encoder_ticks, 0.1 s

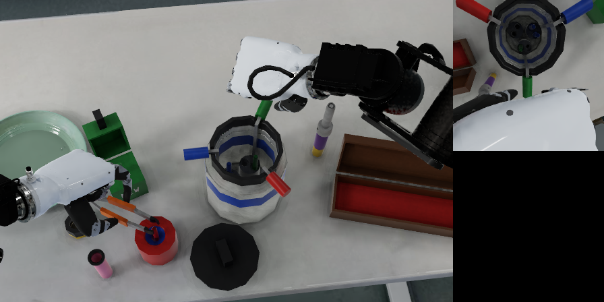R joints 83 -10 2 47 -125 6 22, 539 -31 172, 8 4 -100, 45 89 8, 37, tips -27 114 187, -32 174 207, -38 125 157, -59 130 148, -79 136 140. L joints -41 42 -29 -74 103 -14 -19, 411 195 100, -25 -47 -85, 87 -49 1, 29, tips 10 115 196, 12 178 203, 23 127 151, 45 133 145, 66 138 140. Camera 82 64 888, 47 -4 -88, -8 -100 0
2990,1936,2067,2588,620,2117,2301,37,-27,114,187,-32,174,207,-38,125,157,-59,130,148,-79,136,140,1582,2525,1714,1205,3220,1894,1836,29,10,115,196,12,178,203,23,127,151,45,133,145,66,138,140

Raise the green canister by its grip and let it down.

2990,1936,2067,2588,620,2117,2301,43,-27,115,187,-32,173,207,-38,125,157,-59,130,148,-79,136,140,1595,2515,1680,1191,3205,1887,1909,35,10,116,196,12,178,203,23,127,151,45,133,145,66,138,140
